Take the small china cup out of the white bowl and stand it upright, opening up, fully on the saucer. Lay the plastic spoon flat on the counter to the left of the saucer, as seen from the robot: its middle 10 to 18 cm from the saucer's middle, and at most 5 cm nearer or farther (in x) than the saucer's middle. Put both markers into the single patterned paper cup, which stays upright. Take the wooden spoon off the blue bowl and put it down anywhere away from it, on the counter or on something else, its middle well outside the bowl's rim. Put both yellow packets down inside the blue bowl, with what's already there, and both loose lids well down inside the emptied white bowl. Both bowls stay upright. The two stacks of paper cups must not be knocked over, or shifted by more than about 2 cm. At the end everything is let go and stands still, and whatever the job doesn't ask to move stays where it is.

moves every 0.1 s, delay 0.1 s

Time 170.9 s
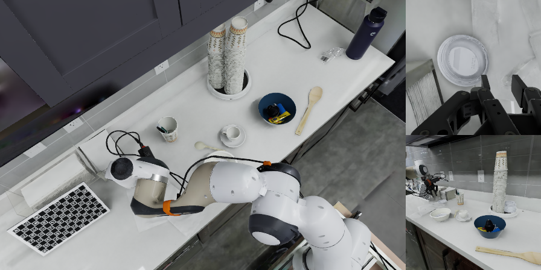C564 R422784338489598519549522416032e539686294

R488545513
R488536511
R487534510
R485530510
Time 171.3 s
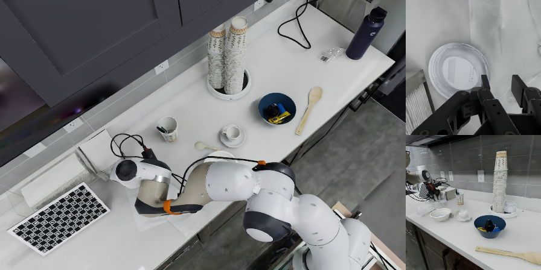C564 R422795340490598518549521416032e537691296

R484524510
R484521510
R485514508
R486509507
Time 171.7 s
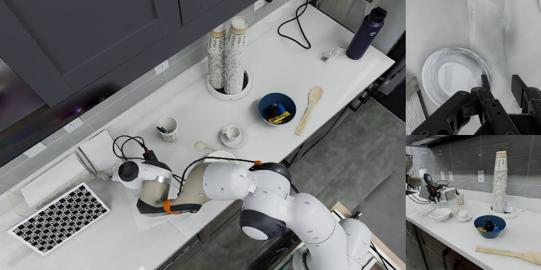C564 R422802341490598518550521416032e535694297

R487506506
R487504505
R488505505501501501469
R489505504501501501469
